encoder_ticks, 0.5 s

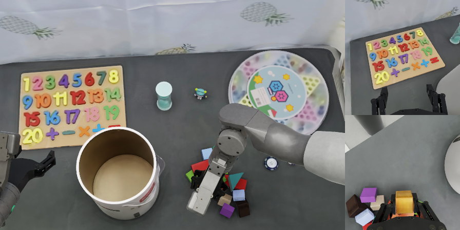R joints 81 24 -117 -76 14 -16 56, 352 -58 70, -29 25 -92, 52 85 6, 28. L joints 9 26 -18 -115 -10 56 -32, 463 329 195, 77 -21 -61, -26 -96 0, 72. Camera 135 41 1149, 38 -4 -92, -10 -100 0
2971,2324,713,1187,2213,1861,2686,28,2149,2344,1840,737,1933,2688,1678,72

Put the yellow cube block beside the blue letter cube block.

2977,2374,844,1317,2489,1950,2806,17,2149,2344,1840,737,1933,2688,1678,72
